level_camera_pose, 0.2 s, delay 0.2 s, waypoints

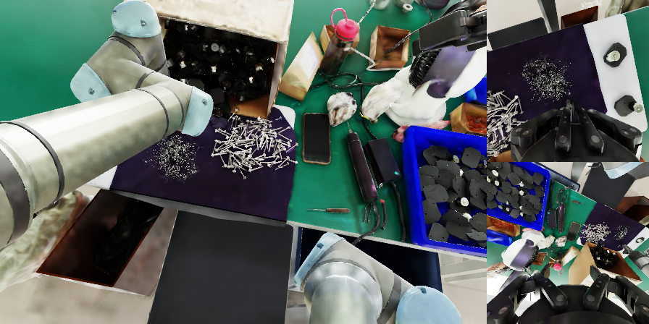R 322 314 356, -8 88 48, -98 2 -19, 88. L -152 691 450, 0 100 0, -89 0 45, 8. Camera 747, 7 90 44, 100 -8 0
R580578339492588548402502481088 L462673362500600500411500545008

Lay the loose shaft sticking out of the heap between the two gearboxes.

L424677363500600500401500517000
